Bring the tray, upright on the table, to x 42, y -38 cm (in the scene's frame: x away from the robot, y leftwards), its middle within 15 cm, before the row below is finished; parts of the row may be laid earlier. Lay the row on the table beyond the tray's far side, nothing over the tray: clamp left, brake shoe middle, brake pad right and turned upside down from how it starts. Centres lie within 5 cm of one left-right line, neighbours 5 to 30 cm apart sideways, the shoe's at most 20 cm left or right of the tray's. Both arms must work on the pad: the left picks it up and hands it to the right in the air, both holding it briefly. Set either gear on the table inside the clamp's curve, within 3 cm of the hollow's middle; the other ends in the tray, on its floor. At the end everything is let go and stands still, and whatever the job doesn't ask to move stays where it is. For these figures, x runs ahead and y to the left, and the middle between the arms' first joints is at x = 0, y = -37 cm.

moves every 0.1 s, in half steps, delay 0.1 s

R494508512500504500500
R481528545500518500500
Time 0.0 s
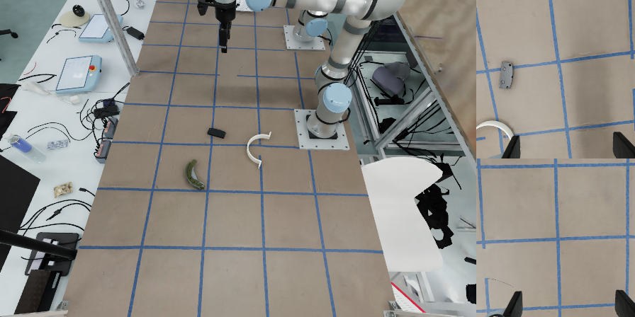C560 R484656593493600505504496600088 L495658472501600496512504599088

R463560599498538500500
R448600663496562498500
R444638730496584498500
R457618695496572498500
R470642741496586498500
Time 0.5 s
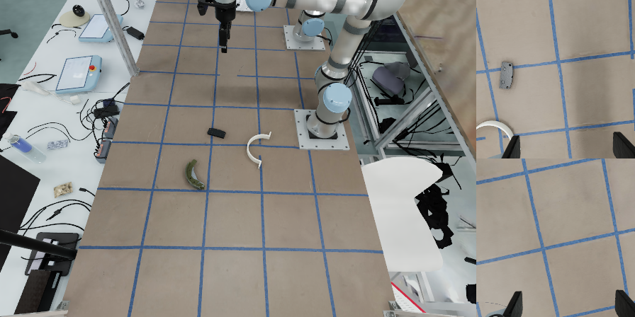C560 R478666610495600505526497597088 L495658472501600496512504599088

R485606680496566498500
R502634730496584498500
R507602676496564500500
R530634729496584500500
R529604677496564500500
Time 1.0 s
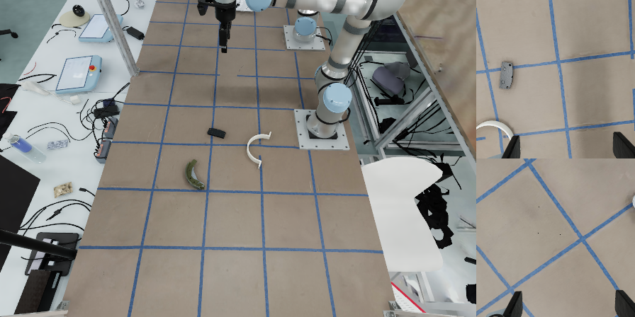C560 R475685642497600504561498579088 L495658472501600496512504599088

R558632725496584500500
R551602671496564500500
R582626708496582498500
R610642725494594498500
R595616684496578500500
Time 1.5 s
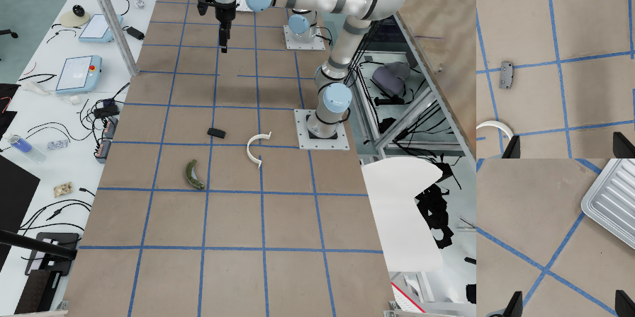C560 R483702672499600503587499550088 L495658472501600496512504599088

R617622685496582500500
R623614669496580500500
R622606651496574500500
R603586617496560500500
R574558578498542500500
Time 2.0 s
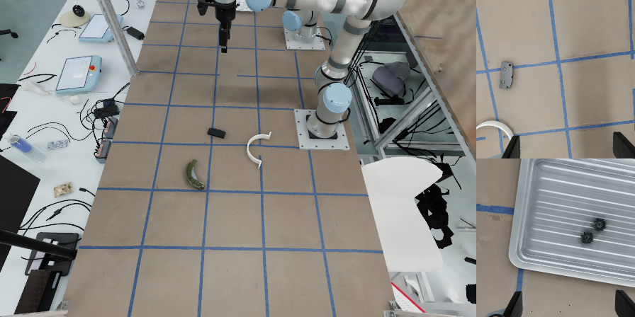C560 R499720700500600501600500509088 L495658472501600496512504599088

R545534545498524500500
R525518523498512500500
R512510510500506500500
R506506504
R502504502
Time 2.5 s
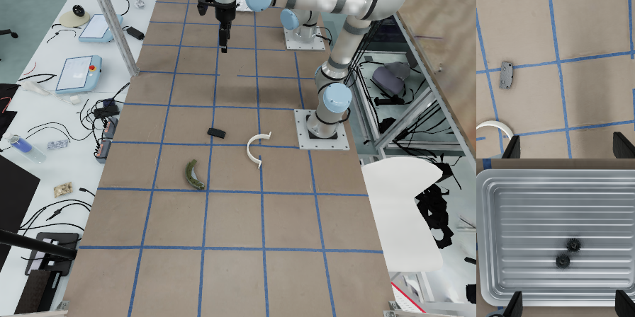C560 R507726707500600500600500496088 L495658472501600496512504599088

hold
hold
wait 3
R498528492
R495590474
R497648454
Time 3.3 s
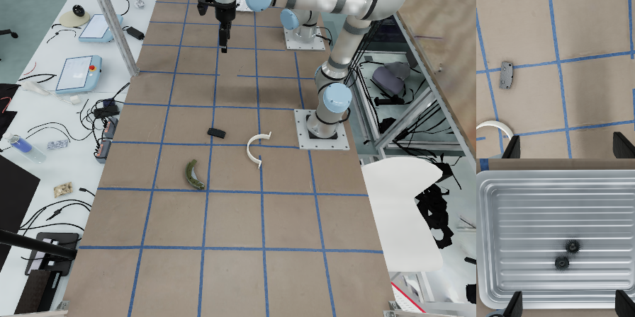C560 R507727707500600500600500495088 L495658472501600496512504599088

R499662446
R501630454
R501586468
R501546480
R500522490
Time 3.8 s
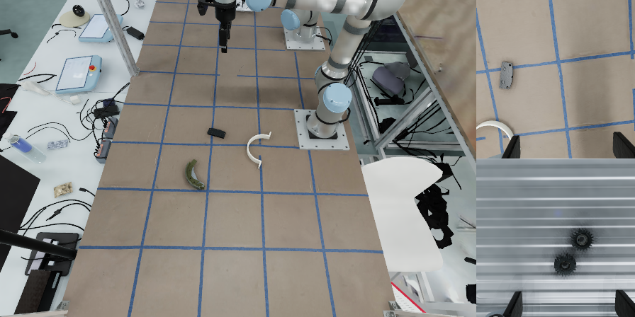C560 R507746701500600500600500495088 L495658472501600496512504599088

R500510494
R500504496
hold
hold
hold
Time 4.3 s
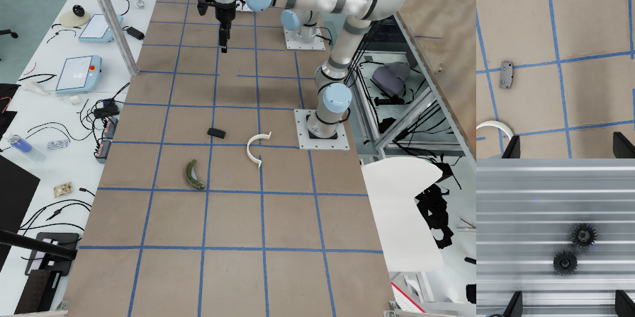C560 R507749700500600500600500495088 L495658472501600496512504599088

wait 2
R491498480
R474498425
R454498343500496500500
R443498253500492500500
R452500281500492500500
R465500227500490500500
R481500294500494500500
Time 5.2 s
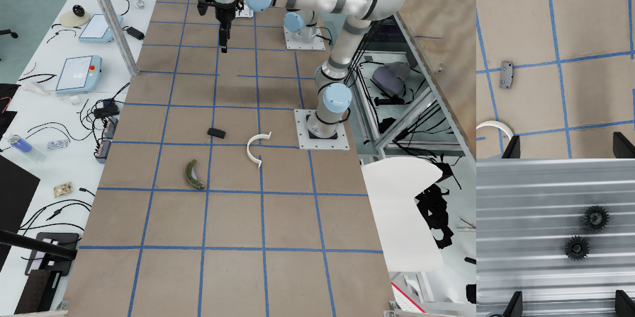C560 R501749680500600500600500497088 L495658472501600496512504599088

R497500244500492500500
R520500211500490500500
R524500261500492500500
R543500251500490502500
R556500276500492502500
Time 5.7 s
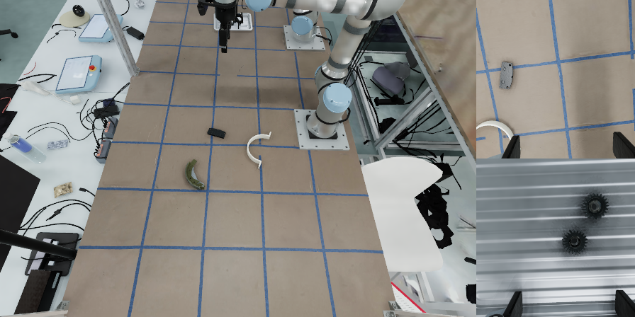C560 R500749638501600500600499502088 L495658472501600496512504599088

R553500315500494502500
R543500369
R528498421
R515498460
R507498480
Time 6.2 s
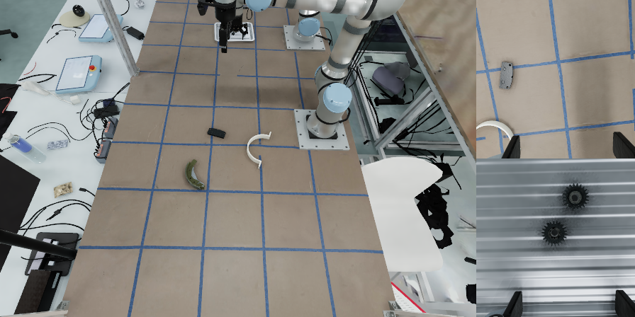C560 R507749614500600500600500505089 L495658472501600496512504599088

R502498492
R500498496
hold
hold
hold
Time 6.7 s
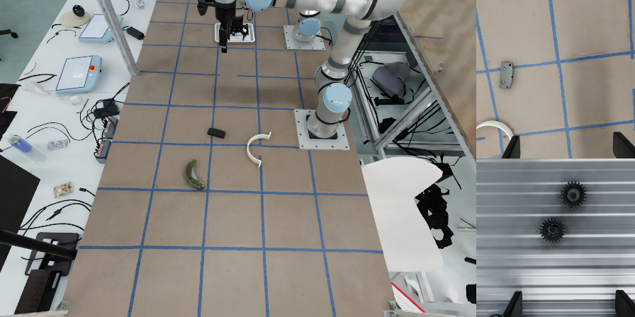C560 R507749612500600500600500505088 L495658472501600496512504599088

hold
R496500490
R483500454500496500500
R467500401
R456500333500492498500
R454500265500488498500
R467500299500490498500
R479500252500488498500
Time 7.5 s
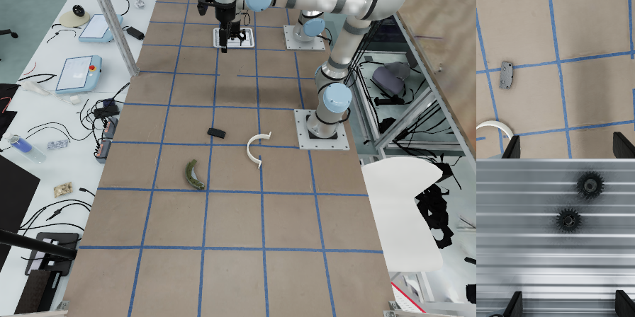C560 R502748594500600500600500508089 L495658472501600496512504599088

R502502216500488500500
R510502266500490500500
R533502233500490500500
R559504220500490500500
R554504276500492500500
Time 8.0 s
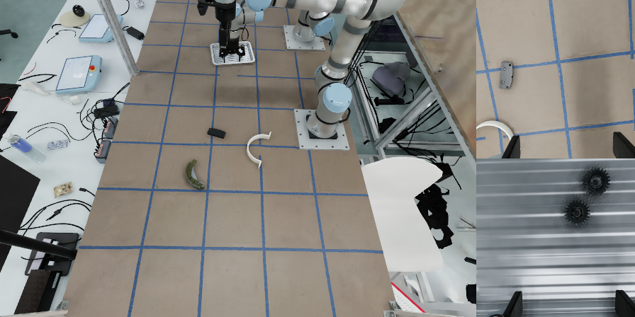C560 R502748557500600500599500514088 L495658472501600496512504599088

R572504272500490500500
R579504296502492500500
R572504332502492500500
R555504381
R534504427
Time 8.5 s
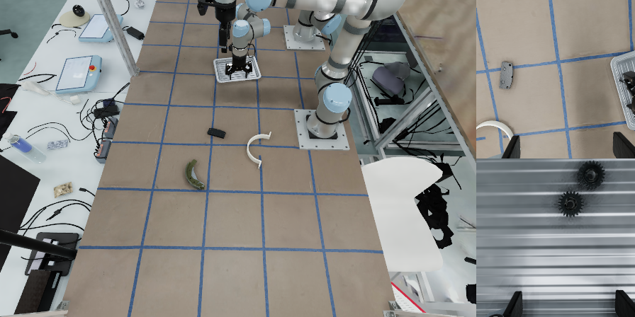C560 R511748524500600500598500518089 L495658472501600496512504599088

R519504461
R510504482
R504504492
R502504498
hold
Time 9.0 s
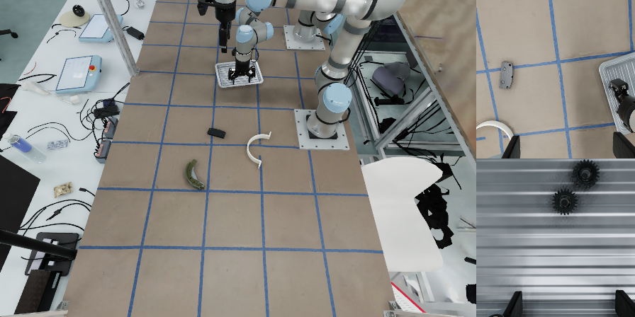C560 R515749517500600500598500519088 L495658472501600496512504599088

hold
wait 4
L494512494
L475542479500502500500
L453592453502506500500
L430648424502508500500
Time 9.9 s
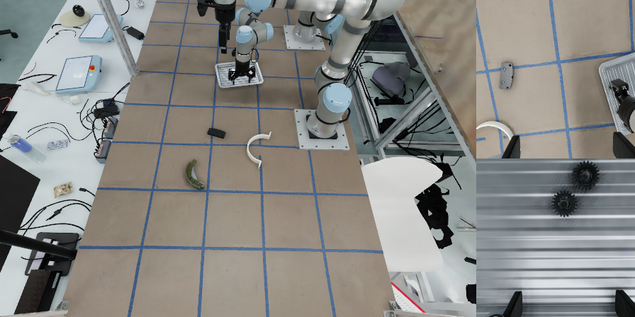C560 R515749517500600501598500519088 L494659472501600496512504599088

L419702392504512500500
L436672408502510500500
L443702389504512500500
L459728373504514500500
L471686397502510500500
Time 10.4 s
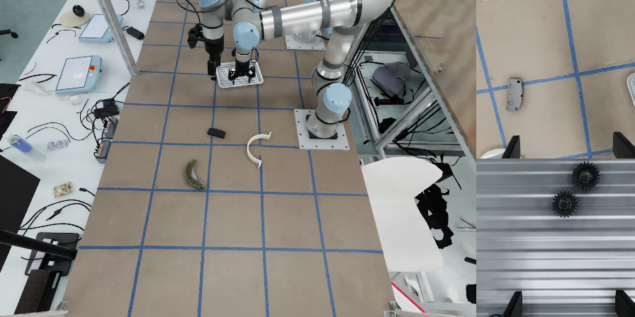C560 R515749517500600501598500519088 L484685458501600497517503599088

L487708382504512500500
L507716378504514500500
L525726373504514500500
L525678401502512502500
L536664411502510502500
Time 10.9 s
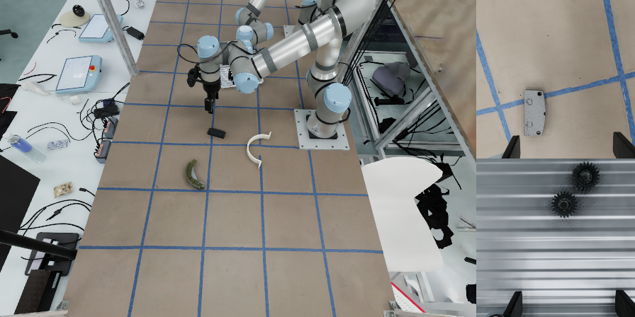C560 R515749517500600501598500519088 L482717440501600499524501597088

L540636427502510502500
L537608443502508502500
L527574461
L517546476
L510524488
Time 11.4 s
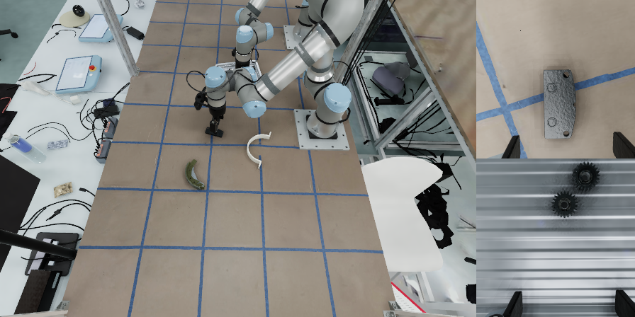C560 R515749517500600501598500519088 L487736430500600500528500596088

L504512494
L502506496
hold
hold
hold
